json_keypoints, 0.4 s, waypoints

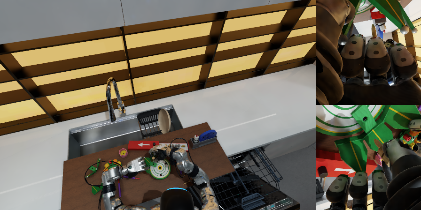R 277 96 157, -44 53 -73, -76 -65 -1, 14, tips 14 -93 141, 11 -117 139, 12 -90 92, 28 -90 92, 44 -95 87. L 235 139 125, 24 -44 -86, 20 -85 49, 4, tips -4 105 129, -7 119 129, 0 97 84, 14 99 85, 28 102 82. Camera -56 61 1038, 63 1 -78, 1 -100 -1
{"right": {"points": [329.5, 32.9, 244.9, 289.8, 106.9, 157.4, 264.3, 85.2, 157.1], "thumb": [14.4, -92.8, 141.3], "index": [11.1, -116.7, 139.1], "middle": [11.7, -90.4, 92.2], "ring": [28.1, -90.2, 92.3], "little": [43.8, -94.5, 87.3]}, "left": {"points": [206.0, 192.0, 228.3, 237.8, 129.2, 130.4, 233.0, 149.2, 118.8], "thumb": [-4.2, 104.8, 129.4], "index": [-7.0, 119.3, 129.5], "middle": [0.2, 97.0, 84.1], "ring": [13.6, 98.6, 84.7], "little": [28.4, 101.7, 81.8]}}

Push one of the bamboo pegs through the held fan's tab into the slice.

{"right": {"points": [326.4, 36.2, 226.5, 280.4, 105.1, 139.1, 265.4, 92.0, 139.0], "thumb": [14.3, -92.7, 141.4]}, "left": {"points": [205.9, 191.9, 228.4, 237.4, 130.7, 129.6, 233.3, 147.6, 119.8], "thumb": [-4.2, 104.6, 129.5], "index": [-7.0, 119.2, 129.4]}}
